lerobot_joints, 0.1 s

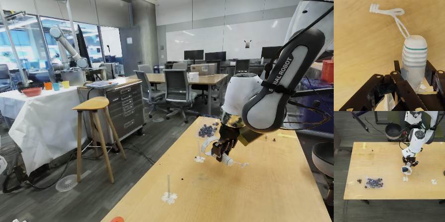R joints -1 30 -8 -130 3 170 17, 558 -99 58, 16 -8 -98, 45 90 0, 36. Camera 469 504 469, 47 -82 -33, -88 -48 -5
{"j1.pos": -0.7, "j2.pos": 30.4, "j3.pos": -7.9, "j4.pos": -130.4, "j5.pos": 2.5, "j6.pos": 170.4, "j7.pos": 16.6, "grip.pos": 43}

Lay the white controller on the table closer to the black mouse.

{"j1.pos": 4.8, "j2.pos": 30.0, "j3.pos": -9.7, "j4.pos": -129.9, "j5.pos": 2.2, "j6.pos": 168.9, "j7.pos": 20.8, "grip.pos": 0}
